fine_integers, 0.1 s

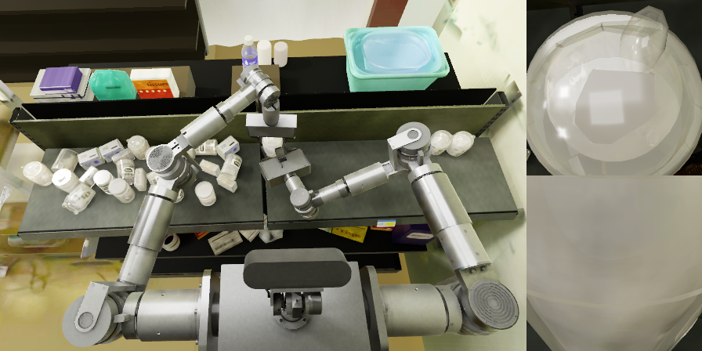R 561 18 108, 91 34 -24, 35 -94 0, 68. L 562 18 151, 20 -3 -98, -8 -100 1, 79. Camera -47 39 1086, 45 1 -89, -2 -100 -2
56144,1779,10771,-22820,-4107,-17809,6849,56206,1803,15055,31028,-1271,3156,7938

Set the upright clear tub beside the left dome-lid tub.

56131,1797,10515,-22820,-4107,-17809,6287,56206,1822,15592,31028,-1276,3156,8000
